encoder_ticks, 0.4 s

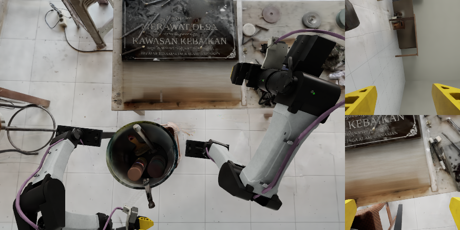R joints -12 77 99 -84 -7 -11, 276 -352 325, 48 1 -88, 0 -100 -2, 93. L joints -146 127 70 34 -69 -105, -320 -87 121, 24 -96 -13, -7 -16 99, 56. Camera 59 -98 817, 12 -3 -99, 11 -99 4
1908,2926,3172,1097,1972,1928,93,382,3488,2844,2437,1265,853,56

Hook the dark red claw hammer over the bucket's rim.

1908,2926,3172,1097,1972,1928,94,378,3466,2858,2431,1263,862,56
